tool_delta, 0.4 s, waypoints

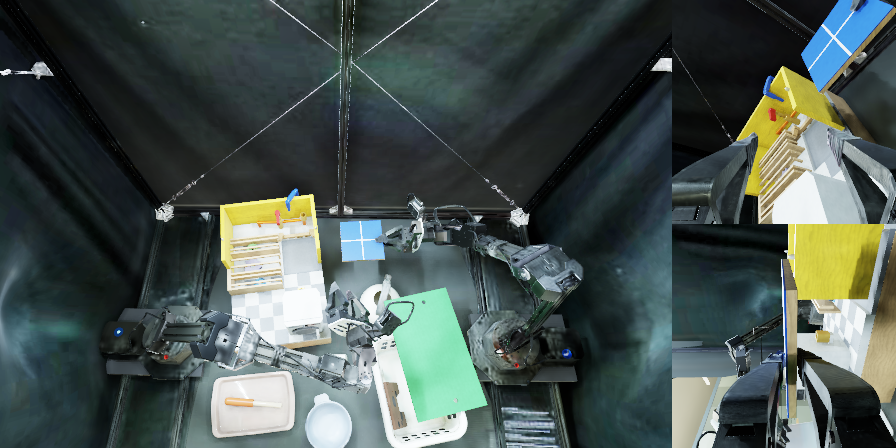R 118 1026 457, -100 -1 -6, -1 100 3, 8. L 18 973 302, -16 17 97, 57 82 -5, 55. Camera 1244, 0 90 44, 100 0 0

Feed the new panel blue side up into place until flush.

R511568508499511504492 L506498510494495479501
